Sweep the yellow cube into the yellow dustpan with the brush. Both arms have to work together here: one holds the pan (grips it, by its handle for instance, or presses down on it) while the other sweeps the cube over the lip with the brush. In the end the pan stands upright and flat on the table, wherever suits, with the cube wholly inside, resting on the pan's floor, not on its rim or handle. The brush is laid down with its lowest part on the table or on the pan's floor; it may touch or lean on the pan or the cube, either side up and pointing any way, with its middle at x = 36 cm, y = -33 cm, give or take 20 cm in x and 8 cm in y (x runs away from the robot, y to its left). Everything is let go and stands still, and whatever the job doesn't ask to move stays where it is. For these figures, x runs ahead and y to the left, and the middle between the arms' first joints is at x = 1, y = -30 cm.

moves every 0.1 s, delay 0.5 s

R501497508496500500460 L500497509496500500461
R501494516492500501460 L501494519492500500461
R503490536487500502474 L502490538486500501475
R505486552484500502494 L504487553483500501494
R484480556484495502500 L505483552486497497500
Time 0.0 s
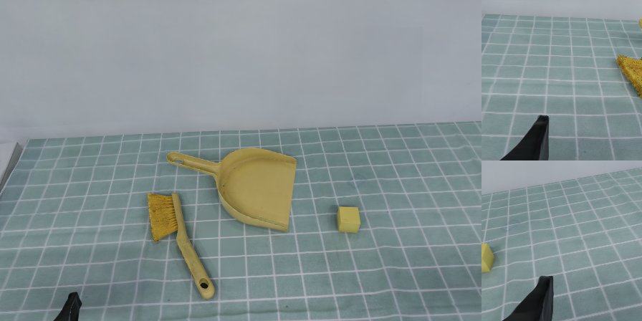C548 R590610293509536593599509487100 L431609292495536593600497507100

R482484539491494501500 L505484540492494495500
R466483533490491501500 L507480538494488492500
R451491524488489499500 L512482540492483489500
R434493523486486499500 L515481544491480486500
R427500516488487498500 L521490543491478485500
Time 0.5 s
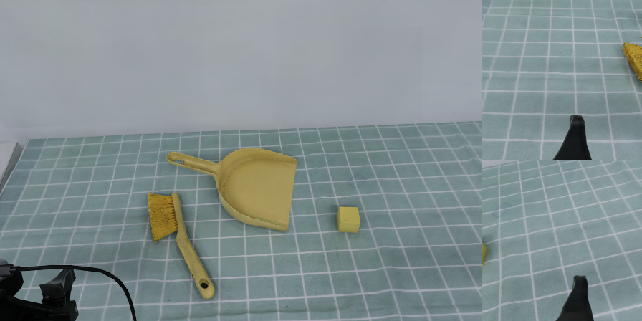C548 R590608305506556582599509486061 L432607305494555583600499508061

R423507511489487497500 L525498541490478484500
R422512508491488497500 L529506540490478483500
R421513509492488497500 L530510541490478483500
R421515510493488497500 L533515541490478483500
R421516510495488497500 L534518542490477483500
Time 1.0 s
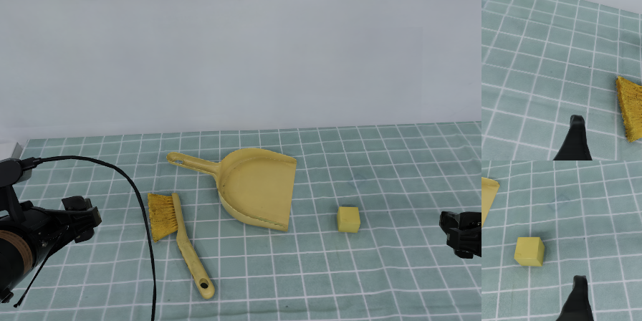C548 R567604316490569572599510504061 L438598322488565575595485528061

R421518508495489496500 L534522542490477484500
R420519506496489496500 L534525541489477484500
R421521504497489495500 L535529539489477485500
R421523501497489495500 L536531537489477485500
R422525498497489495500 L534533533489478487500
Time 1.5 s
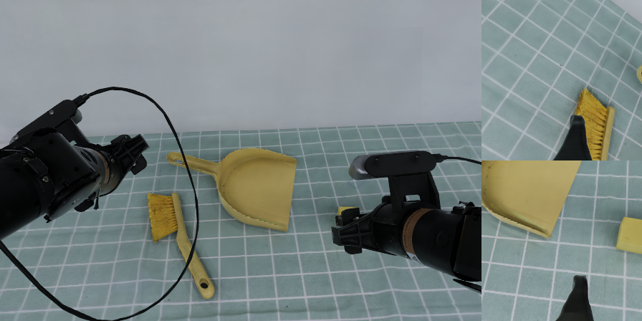C548 R533611320481578559597508521061 L450603341484578561576470558061

R423526496497488495500 L532533529489479488500
R432525495498489495500 L527530522490482490500
R441523495498490495500 L523526516491484492500
R459517496499493496500 L517519509493489495500
R473511496499495497500 L512514505494492497500
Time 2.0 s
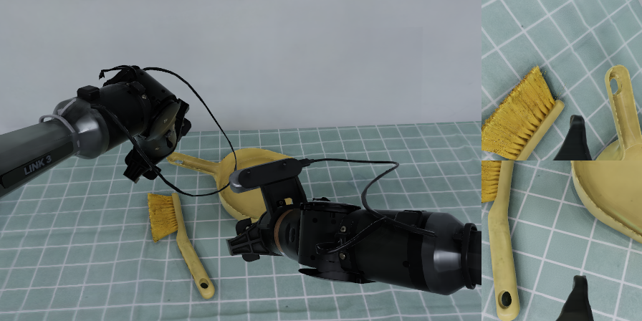C548 R499620321476582551593504536061 L464614360485588545547466582061

R487506498500497498500 L508508500496496498500
R495502499 L505505498497498499500
L503503496
L503502497
L502502497
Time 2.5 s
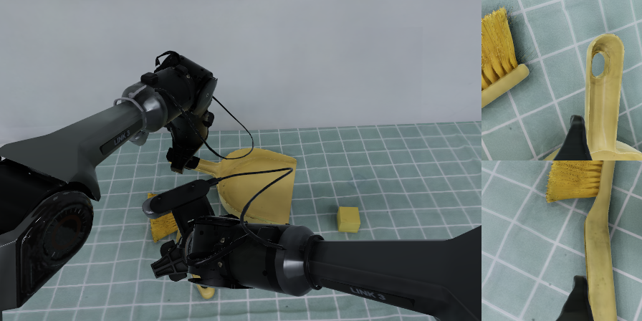C548 R476630319474585546588502548061 L472623369487593534526470592061

L502502497
L502502497
L502501498
hold
hold
